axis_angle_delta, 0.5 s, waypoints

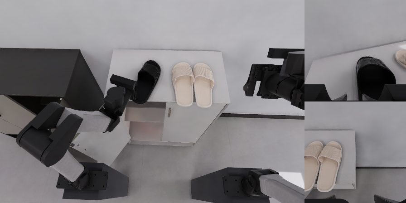R 298 -305 211, 74 0 -68, 0 -100 0, 73. L 412 156 51, 96 -25 -15, -26 -96 -9, 29. Camera -33 37 736, 46 3 -89, 4 -100 -1

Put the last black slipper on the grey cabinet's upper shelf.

right position: 0.0 0.0 0.0; rotation: 0.10 -0.99 0.00 0.1; gripper: 7.4
left position: 6.4 -2.6 -1.6; rotation: 0.25 -0.52 -0.82 0.9; gripper: 3.1
